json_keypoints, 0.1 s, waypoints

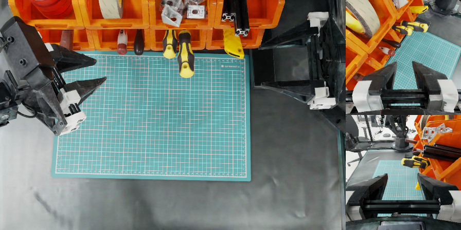R 4 -185 245, 1 98 -19, 100 -1 -1, 60. L -6 107 245, 38 -70 -60, -87 -49 2, 30. Camera -163 -8 780, 16 -3 -99, -2 -100 2
{"right": {"points": [2.7, -303.1, 267.5, -36.5, -184.9, 245.3, 43.7, -185.6, 244.8]}, "left": {"points": [-52.3, 191.1, 317.3, -28.0, 94.6, 245.8, 15.5, 119.2, 244.8]}}

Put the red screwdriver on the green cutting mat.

{"right": {"points": [2.7, -303.1, 267.6, -36.5, -184.8, 245.5, 43.7, -185.5, 245.0]}, "left": {"points": [-62.9, 155.5, 317.8, -11.8, 73.2, 243.4, 20.2, 105.3, 243.7]}}
